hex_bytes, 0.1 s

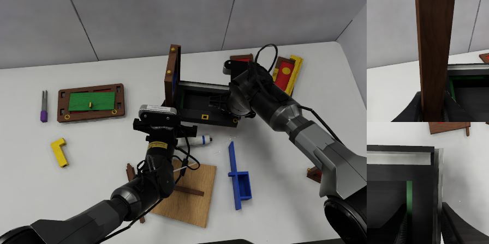R 138 648 296, 6 97 23, 99 -3 -12, 30. L -30 613 288, 11 35 93, 99 2 -12, 16. Camera 760, 0 93 37, 100 -1 0

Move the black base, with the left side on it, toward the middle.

7FE8167FF7FF7FE81B84A800800800800800800FFF
